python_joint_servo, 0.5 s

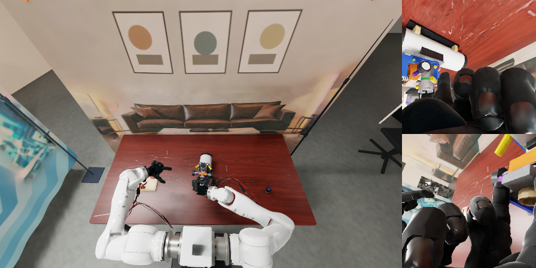R joints -62 -46 28 -118 -159 -21 -17, 421 1 211, 94 -11 -34, -9 -99 6, 24, tips -52 -135 168, -24 -165 160, -30 -151 102, -14 -149 95, -2 -130 70. L joints 94 -43 -102 -112 34 -37 -43, 412 254 246, -14 -40 -91, 94 -34 0, 73, tips -58 112 204, -35 196 198, -1 133 118, 2 131 100, 14 126 83. Camera -71 -30 1282, 63 4 -77, 4 -100 -2
right.servo_j([-1.082, -0.807, 0.485, -2.064, -2.777, -0.374, -0.289])
right.gripper.move(0.024)
right.move_thumb(-0.052, -0.135, 0.168)
right.move_index(-0.024, -0.165, 0.160)
right.move_middle(-0.030, -0.151, 0.102)
right.move_ring(-0.014, -0.149, 0.095)
right.move_little(-0.002, -0.130, 0.070)
left.servo_j([1.633, -0.752, -1.773, -1.961, 0.590, -0.644, -0.747])
left.gripper.move(0.073)
left.move_thumb(-0.058, 0.112, 0.204)
left.move_index(-0.035, 0.196, 0.198)
left.move_middle(-0.001, 0.133, 0.118)
left.move_ring(0.002, 0.131, 0.100)
left.move_little(0.014, 0.126, 0.083)

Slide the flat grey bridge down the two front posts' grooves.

right.servo_j([-1.083, -0.808, 0.485, -2.062, -2.781, -0.370, -0.288])
right.gripper.move(0.032)
right.move_thumb(-0.054, -0.134, 0.168)
right.move_index(-0.026, -0.168, 0.161)
right.move_little(-0.003, -0.130, 0.070)
left.gripper.move(0.076)
left.move_thumb(-0.057, 0.112, 0.204)
left.move_index(-0.034, 0.196, 0.198)
